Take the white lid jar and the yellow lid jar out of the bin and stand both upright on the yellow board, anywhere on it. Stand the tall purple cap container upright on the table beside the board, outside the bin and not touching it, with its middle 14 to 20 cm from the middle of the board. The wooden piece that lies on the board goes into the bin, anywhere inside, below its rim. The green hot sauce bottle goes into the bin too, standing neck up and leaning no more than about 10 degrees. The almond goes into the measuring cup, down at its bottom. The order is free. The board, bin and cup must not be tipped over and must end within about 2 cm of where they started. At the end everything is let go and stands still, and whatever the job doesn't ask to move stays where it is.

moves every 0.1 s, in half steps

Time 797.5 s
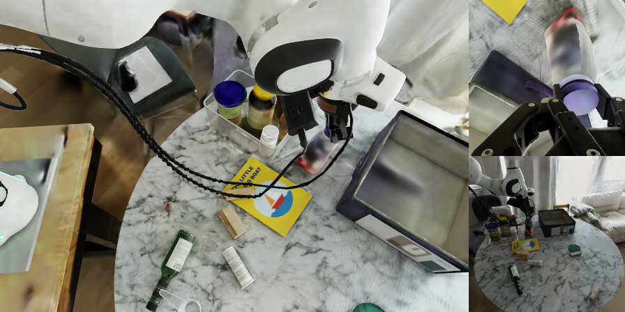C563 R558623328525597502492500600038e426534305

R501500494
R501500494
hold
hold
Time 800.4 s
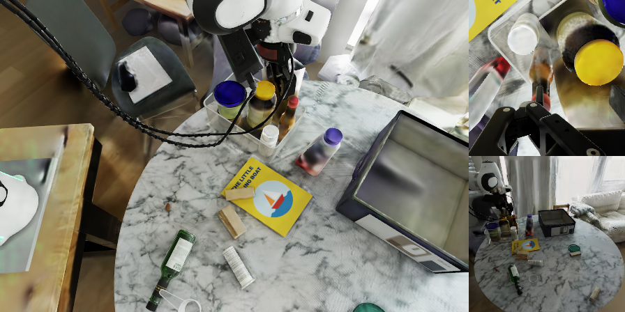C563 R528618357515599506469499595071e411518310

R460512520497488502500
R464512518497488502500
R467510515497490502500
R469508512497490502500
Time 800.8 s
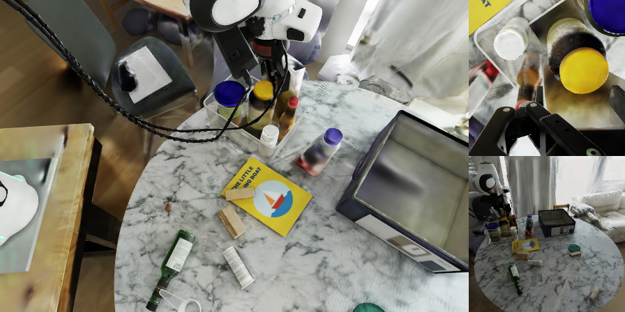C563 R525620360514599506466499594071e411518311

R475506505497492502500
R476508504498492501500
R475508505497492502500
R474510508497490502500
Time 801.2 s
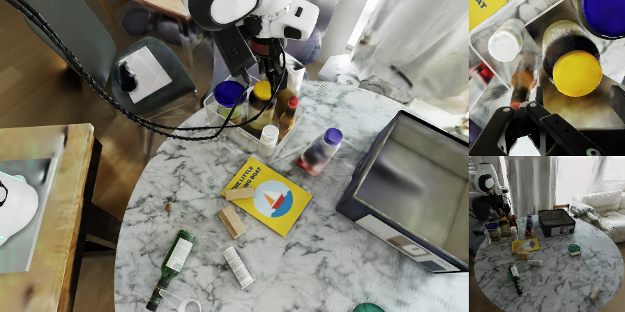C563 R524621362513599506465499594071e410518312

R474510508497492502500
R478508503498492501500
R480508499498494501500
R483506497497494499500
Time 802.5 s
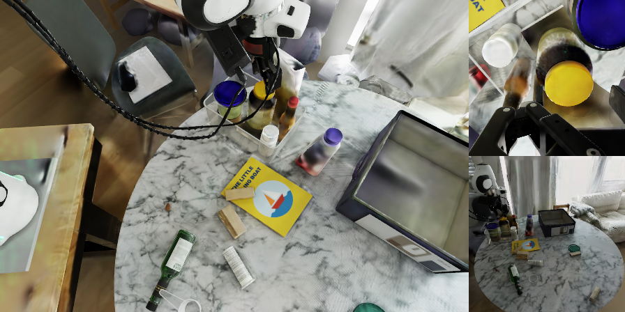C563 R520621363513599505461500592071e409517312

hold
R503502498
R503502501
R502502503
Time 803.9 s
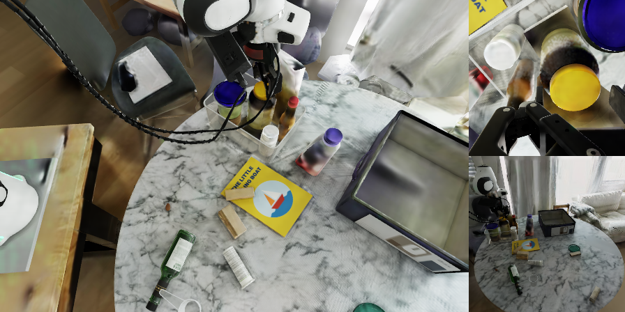C563 R521625362513599505462500592071e410517312

R513542505
R511528505
R511514505
R509506503500500500460
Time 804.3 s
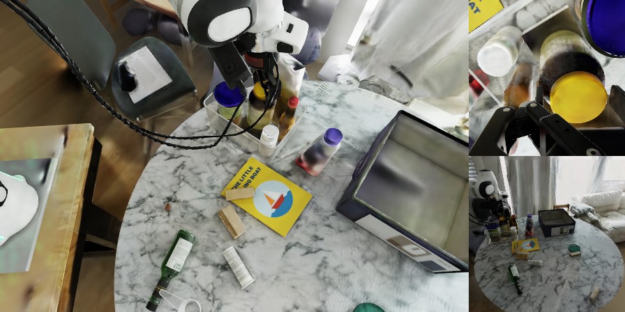C563 R521629362513599505462500592070e412519313

R509502503500500500460
R509502503500500500460
R509502503500500500460
R505506507501498502460
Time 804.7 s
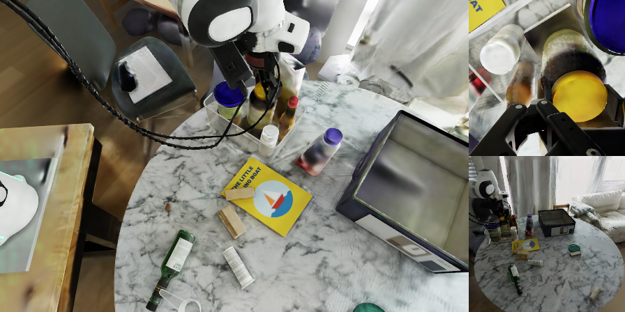C563 R522629362513599505462500593055e412519313

R505506507501498502460
R503496505501500502460
R499488503
R494460499
R489432495
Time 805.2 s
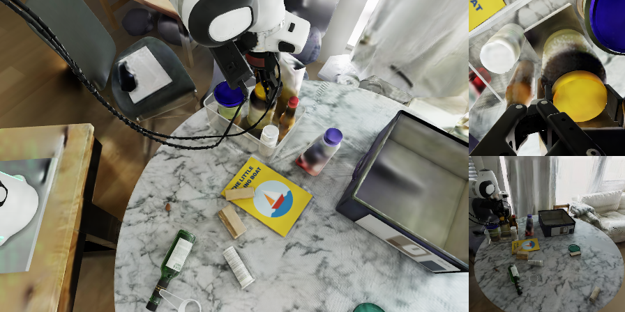C563 R522628362513599505462500592055e412519313

R487400492
R486370490
R483356490
R480358489
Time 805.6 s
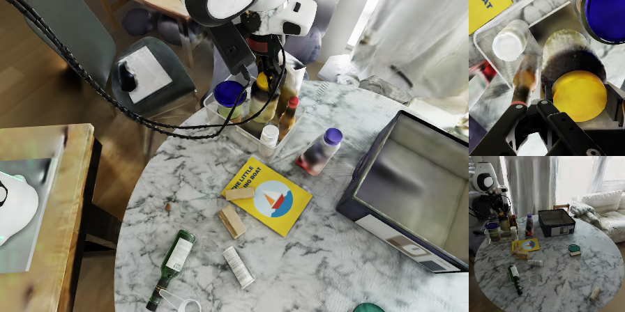C563 R523617361514599504462502592055e409516312

R479384490
R477410491
R481438494
R484456494
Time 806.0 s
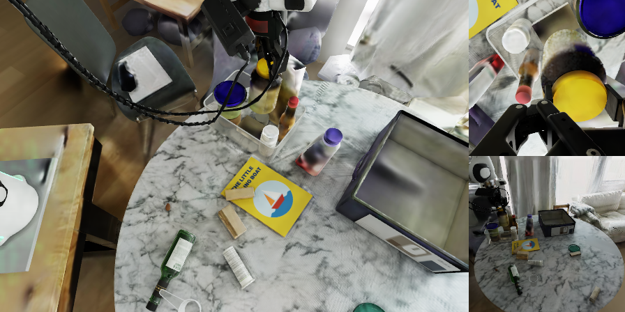C563 R522608360514599504462502592055e405513311

R485464496
R488464496
R488464496
R489466495
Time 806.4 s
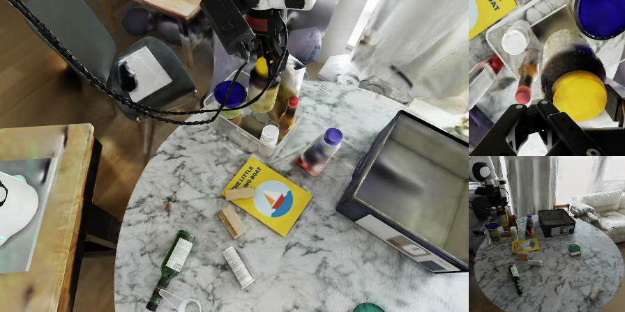C563 R521606360513599505462501592055e405513310

R491472497
R493484497
R496496501
R498506501
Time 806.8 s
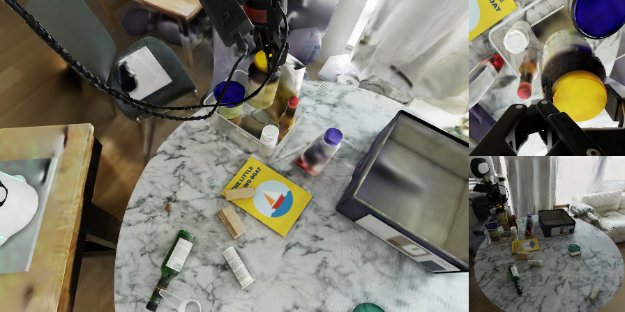C563 R520602360513599506462500592055e403511310

R498510501
R500510500
R500508500
R503506501
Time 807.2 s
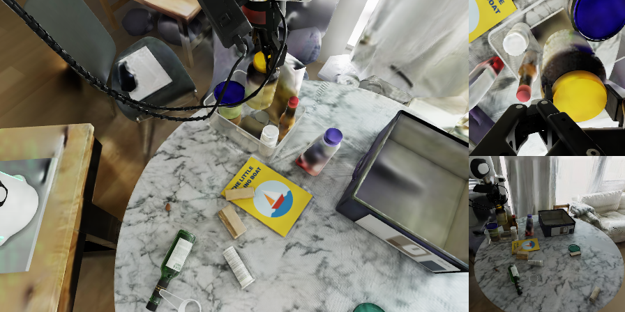C563 R519603360512599505462500592055e403511309

R503504501
R506502501
R506502501
R506502501
R506500488
R509498474
R513492448501500497490
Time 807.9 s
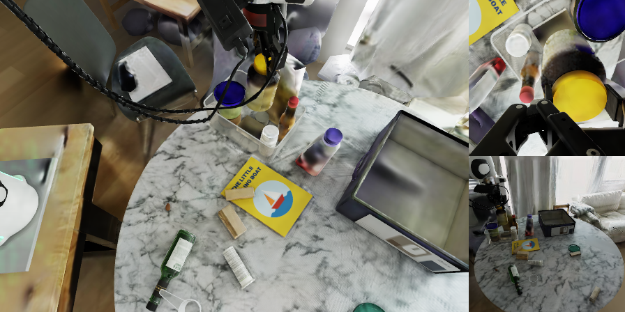C563 R520603358512599505462500593055e403511309

R513488423501498494490
R511486417
R506482406
R500478405
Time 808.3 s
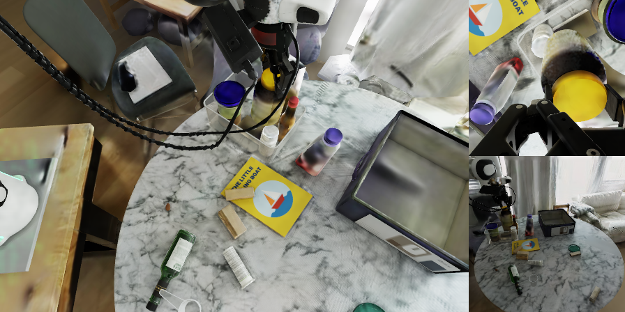C563 R523603346513599506462500592055e403511306

R499474403501500494490
R496478427
R496482427
R498488423501498494490
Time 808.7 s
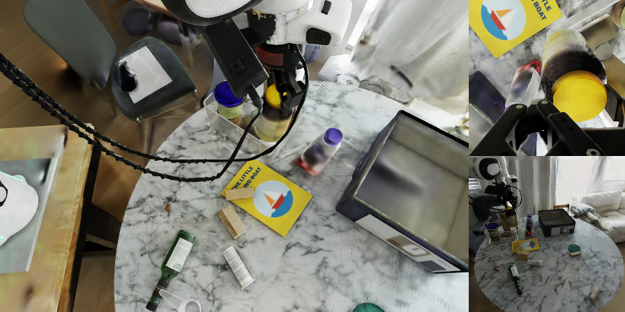C563 R525601333514599506462500593055e401509302

R502492414501498494490
R502492428
R503504427
R507516429501500494490
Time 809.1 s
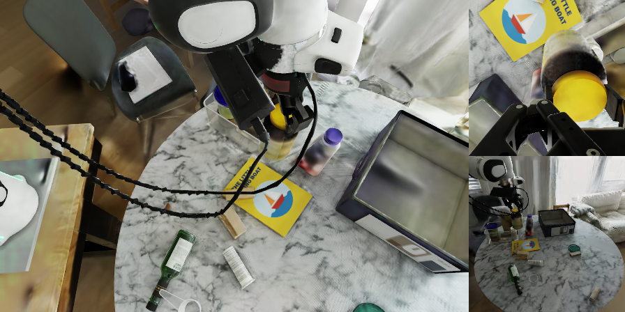C563 R527602321515599507462500592055e400508299

R512526426503500493490
R510522440501500494490
R516538445
R522554454501498494490
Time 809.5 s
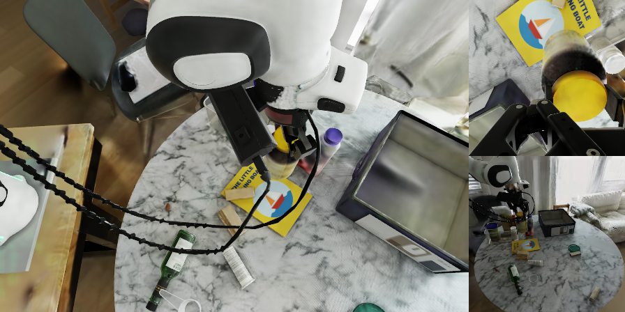C563 R528607311517598507462499593055e402509297

R528568456501498494490
R525560466
R525564466
R526564470501500494490
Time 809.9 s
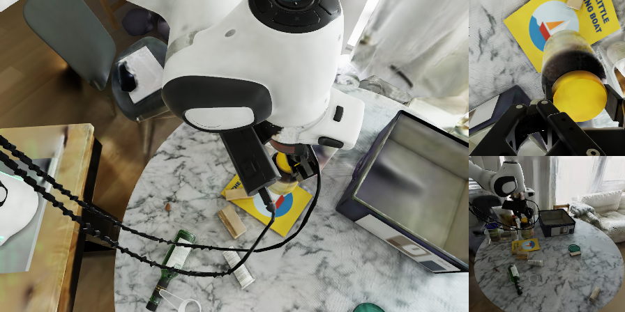C563 R530617306518598508462499593055e406512296

R527562472
R524558474
R518550480
R517540486
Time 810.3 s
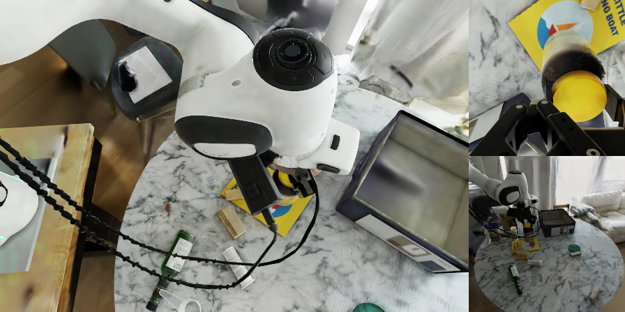C563 R533626302519598509462499593055e410515294

R515530490
R514522493
R514514495
R514512495
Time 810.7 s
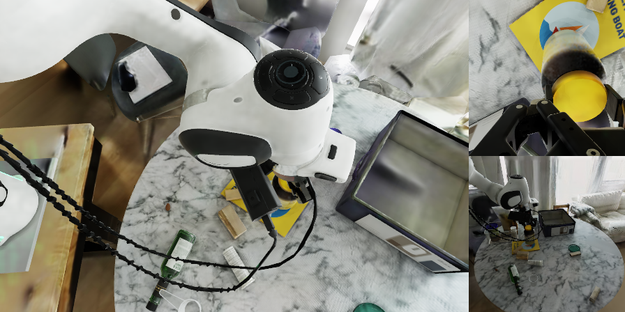C563 R533630301519598509462499593055e412517294

R512514497
R512516497
R512518497
R512512497
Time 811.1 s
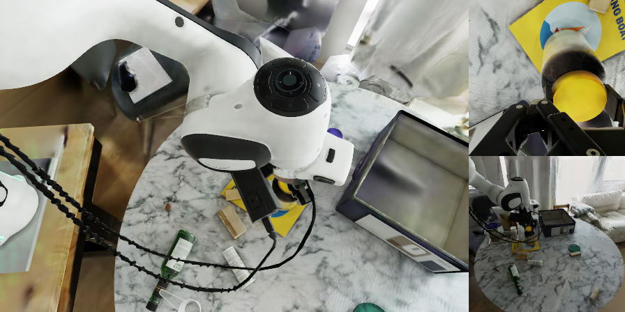C563 R533633301519598509462499593055e413518294

R512506497
R511500498
R511498498
R511498498
R511500498
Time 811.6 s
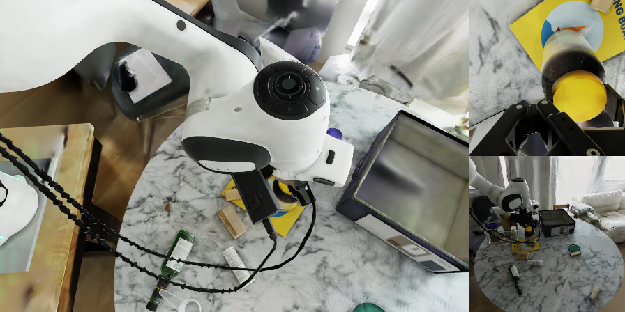C563 R534633301519598509462499593055e414518294

R509500499
R506500501
R504500502
R502500503
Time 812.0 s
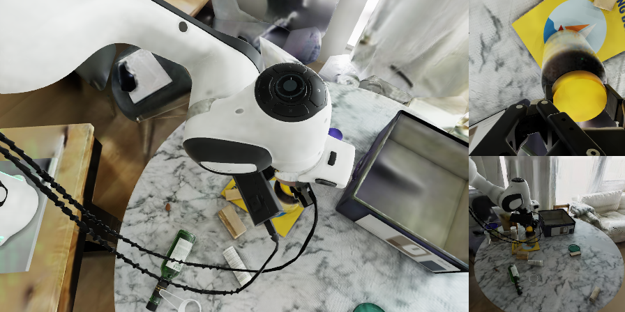C563 R535633300520598508462500592055e414519294

hold
hold
hold
hold
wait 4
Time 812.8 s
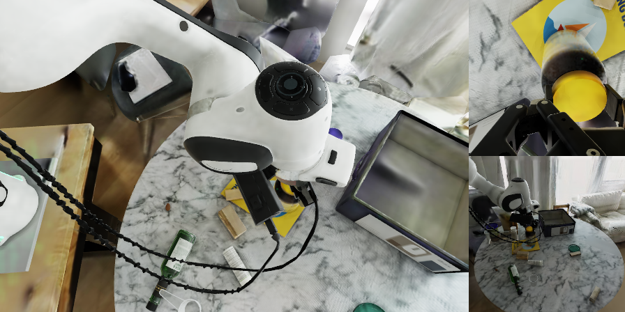C563 R535633300520598508462500592055e414519294

R498500501500500500516
R498500501500500500516
R498500501500500500516
R496502501500500500510
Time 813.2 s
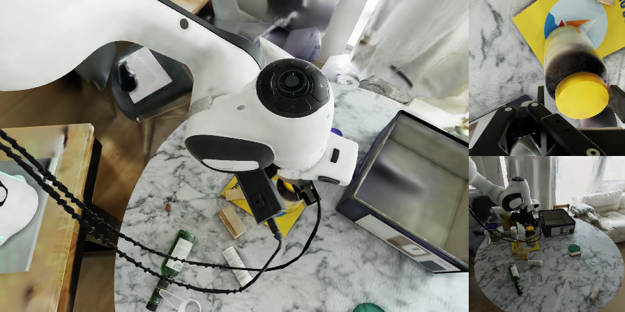C563 R536632301521597508462500592070e414519294

R487498499
R483488500499498503500
R477472509499488503500
R472456516498480504500
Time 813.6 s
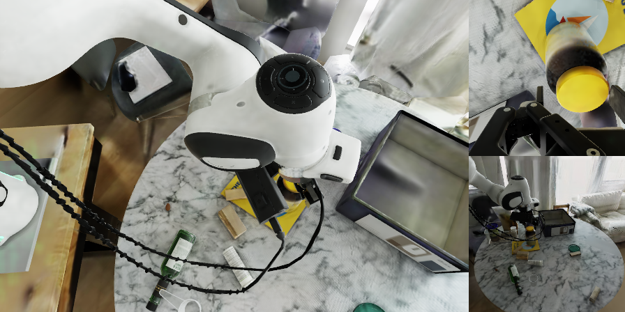C563 R537630301522597508460501592071e413518295

R465458534496468508500
R461464546492458510500
R462476555491452511494
R468486556489448512494
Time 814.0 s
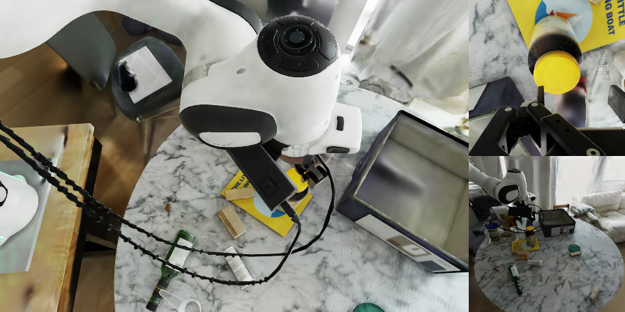C563 R534623308519598510443502582067e411516295

R470492552488446511493
R475494549488446511500
R476496546485446510495
R477496545485446510500
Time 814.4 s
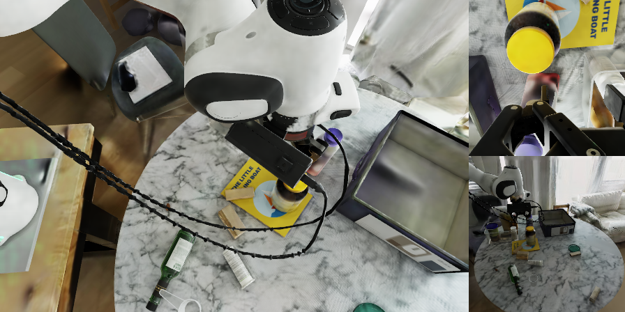C563 R531621317514598511423504564060e410515297

R480496545485446510495
R483498546485446510500
R487500545485446510489
R490502546485446510491
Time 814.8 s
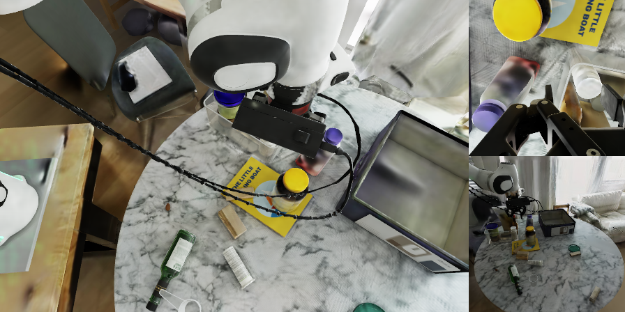C563 R529619326509599508409505541051e411516299

R492504544487448509493
R492504544487448509500
R492512542487448509500
R492518542485448510500
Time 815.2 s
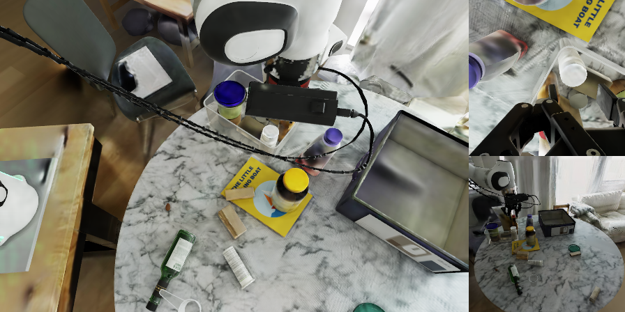C563 R527617335505600506401504515047e412517301

R495544535487454509500
R498564528488460508500
R500562514490472507500
R502562503492482506500
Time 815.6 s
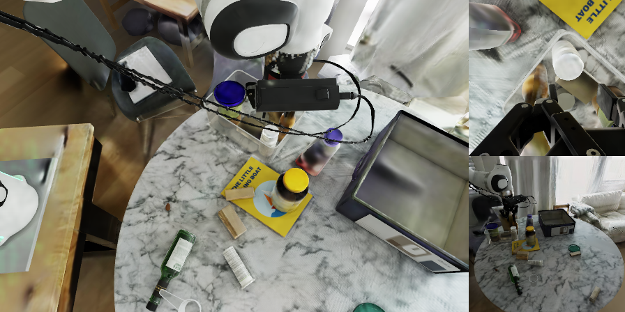C563 R526624341501600503400501497047e415521303

R505556497493490505500
R508550494494492502500
R508544494496494501500
R509540496494494499500
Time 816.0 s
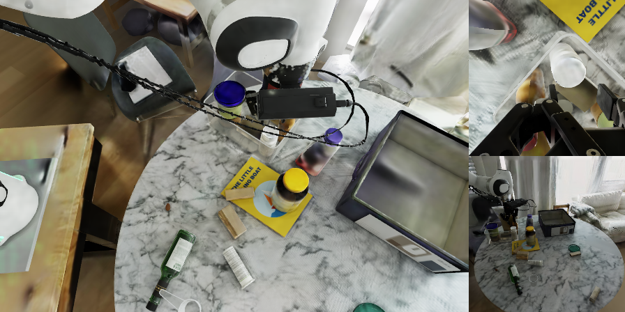C563 R525630341499600502400499494047e418523304

R509536496496496498500
R509532496496496498500
R507532495
R507532495
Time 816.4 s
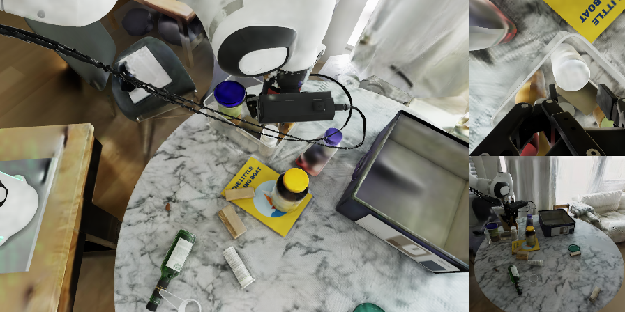C563 R526633341499600502400500493047e419524304

R505530494
R505526494
R505520494
R504516492
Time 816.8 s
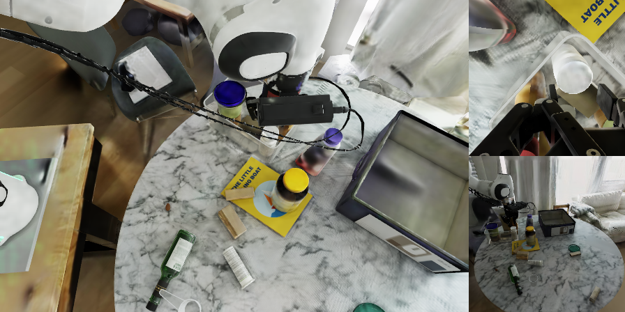C563 R526635341499600502400499493047e420525304

R504514492
R504514492
R504514492
R504512495
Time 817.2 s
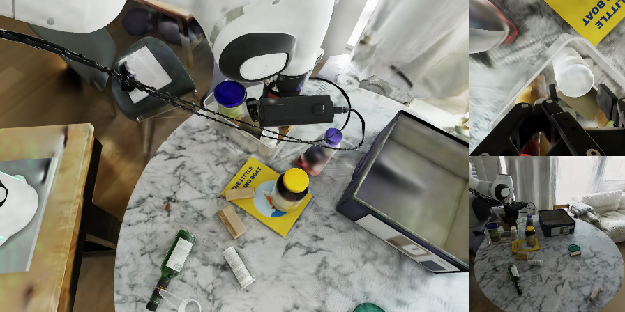C563 R526635340500600501400500492047e420526304

R503510498
R502504499
hold
hold
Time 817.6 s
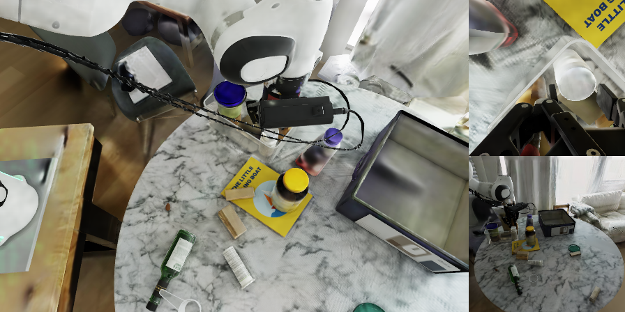C563 R526637340500600500400500491047e420526304

hold
hold
hold
hold
hold
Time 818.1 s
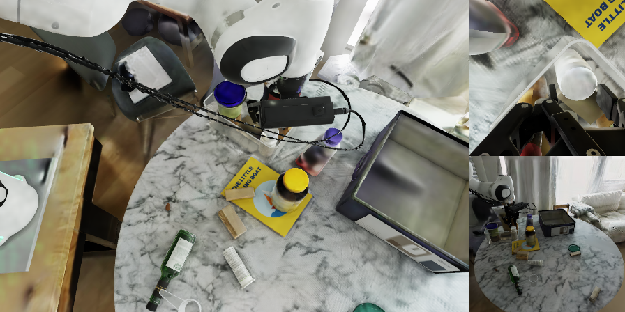C563 R527636340500600500400500492047e420526303

hold
hold
hold
hold
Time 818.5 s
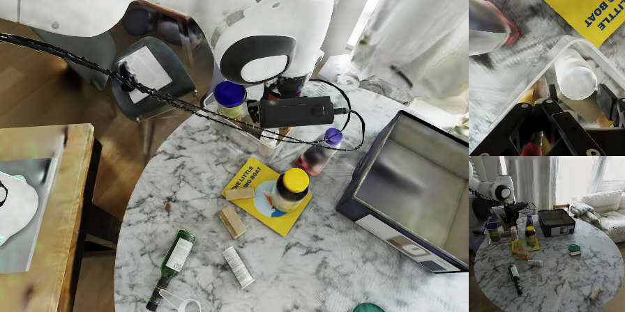C563 R527636340500600500400500492047e421526303

hold
R496510501
R496516501
R493522500
R494520502
R496520501
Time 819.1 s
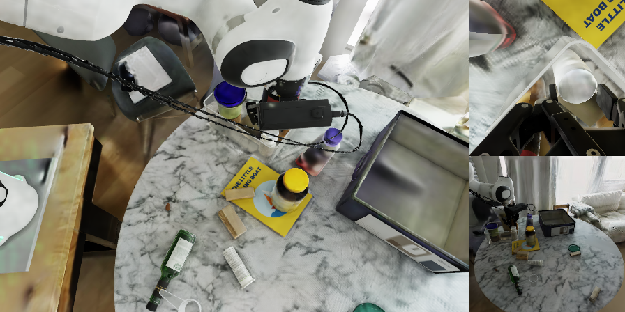C563 R526638340499600500400499492047e421527303

R498520501
R498522501
R498520501
R498516501
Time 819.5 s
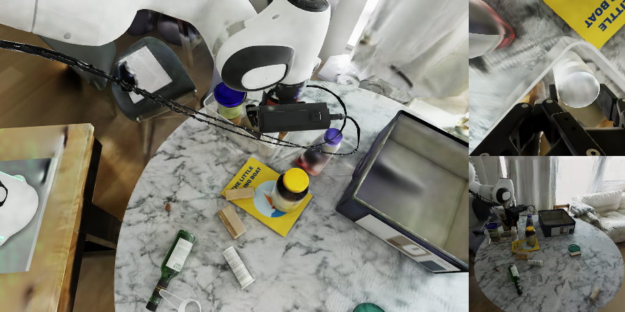C563 R526641340499600500400499492047e422528304

R498510501
R498506501
R498504501
R497504499
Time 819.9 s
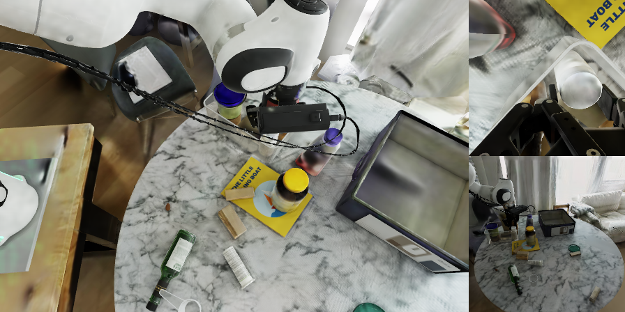C563 R526642340500600500400500492047e422528304

R494504499
R496502498
R496498498
R498496497
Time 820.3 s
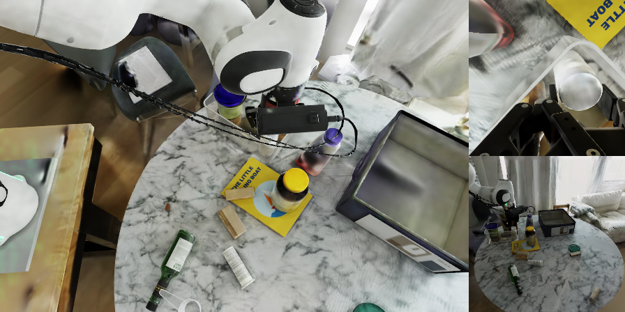C563 R526642341500600501400500492047e422528304

R499494498
R499494498
R498494497
R498496497
R498496497
R497498499498500501460
R497500499498500501460
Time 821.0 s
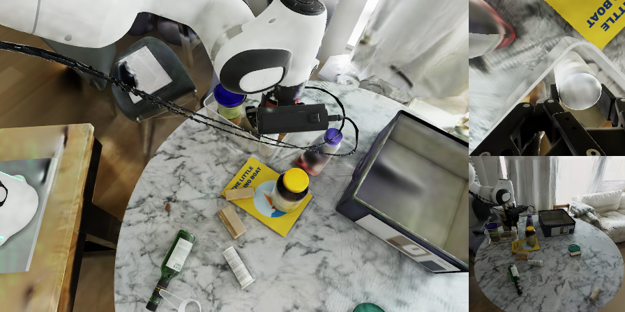C563 R526642340500600500400500492043e422528304

R497502499498500501460
R497502499498500501460
R497502499501500502460
R497502499501500502460
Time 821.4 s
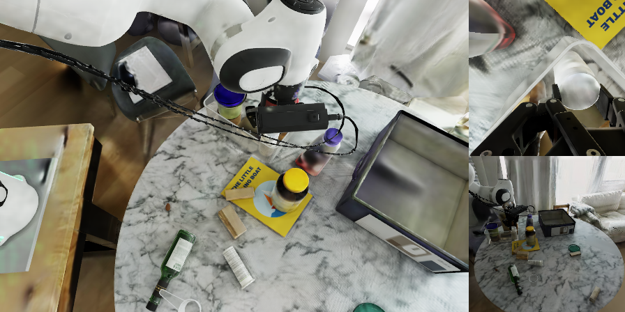C563 R526642340500600500400500492041e421527304

R496492501
R494482502
R491462504
R488442508
R484418511
R480404516
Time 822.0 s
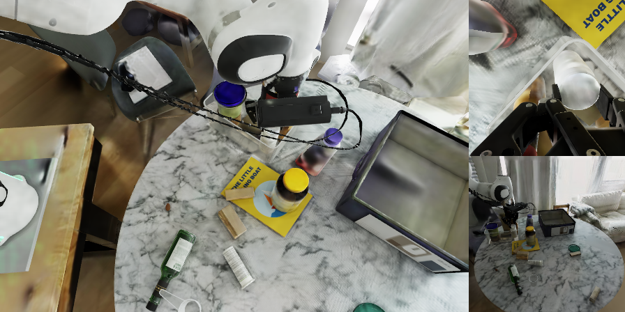C563 R526635340501600499400501492041e419525304

R476390521
R474384525
R475388527
R476396526505500504490
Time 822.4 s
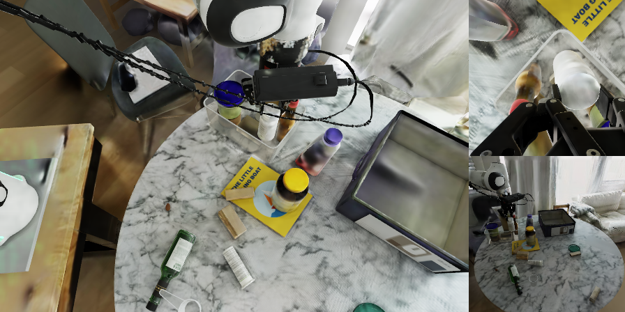C563 R523619342502600497400501492041e413519304

R483420524505500504490
R489442522505500504490
R495468521508502504490
R498484518508502504490
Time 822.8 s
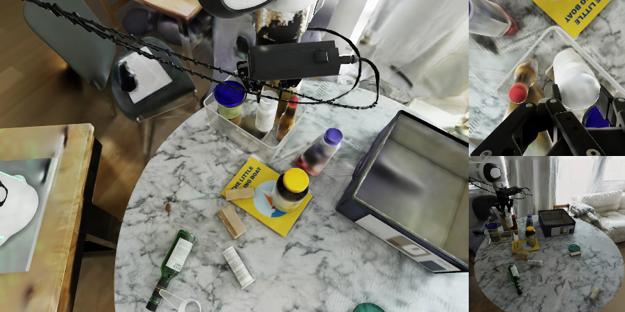C563 R521611343502600497400502492041e410516304

R500492517508502504490
R501492516508500504490
R501492516508500504490
R501492516508500504490
R503492515505500504490
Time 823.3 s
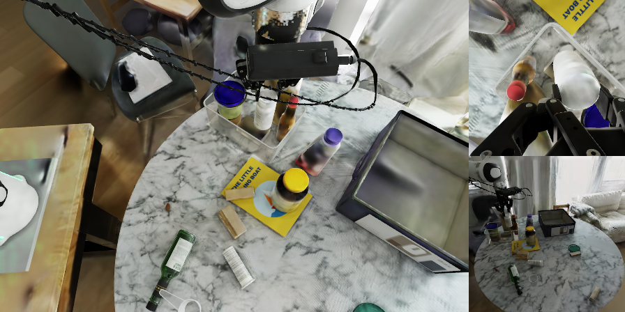C563 R520611344501600498400501493041e410516304

R505492511
R507496507
R507502503
R507506500
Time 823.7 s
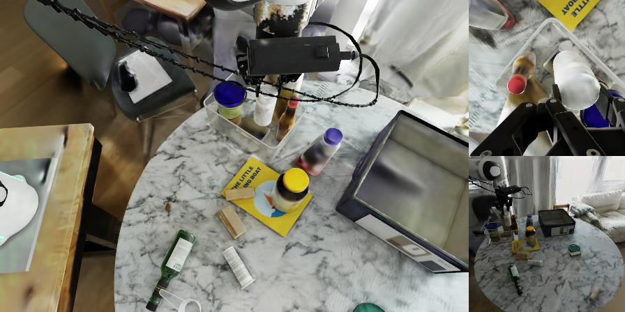C563 R520609345500600499400500493041e410516304

R506508498
R504506499
hold
hold
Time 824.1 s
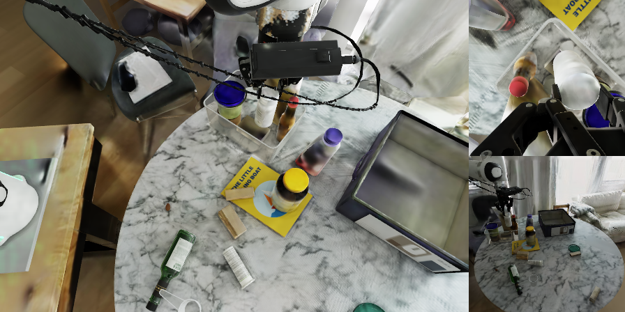C563 R521611345500600500400500493041e411517304

hold
R497496499
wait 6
R493496486
R489494474500502500490
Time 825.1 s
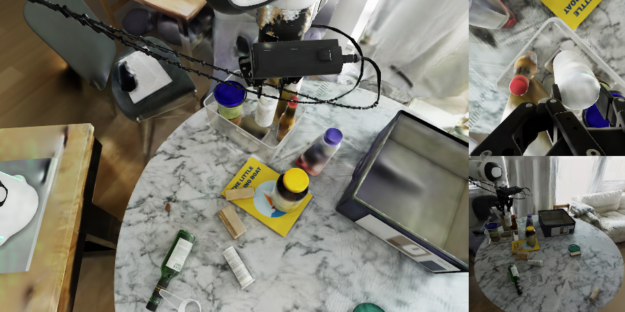C563 R521610345500600500400500492041e411516304

R480492446500506500490
R468492422500508500490
R462492417502508499490
R462504412501510497490
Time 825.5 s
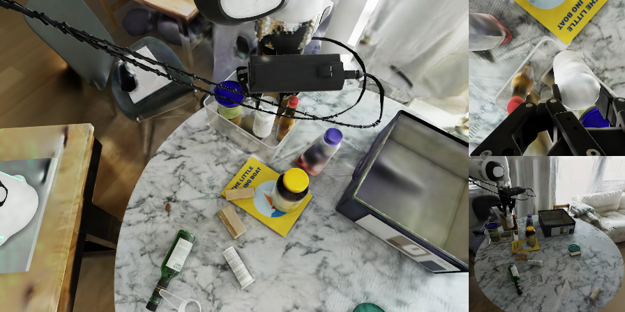C563 R519609335498600500400498496041e408514301

R465516410501512497490
R469524419501512494490
R483550436501512494490
R496570452503512493490
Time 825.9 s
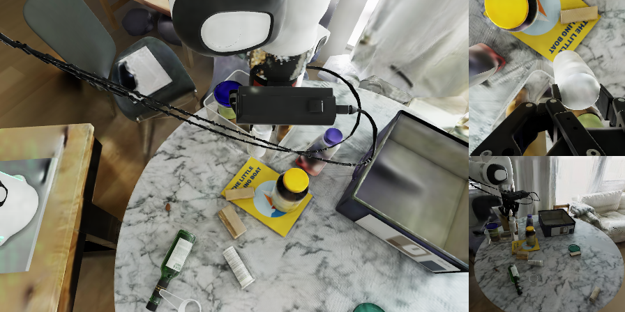C563 R516613323498600499400498501041e405512298

R503574469503512493490
R511584480503512493490
R519588489501510494490
R524586496501512494490
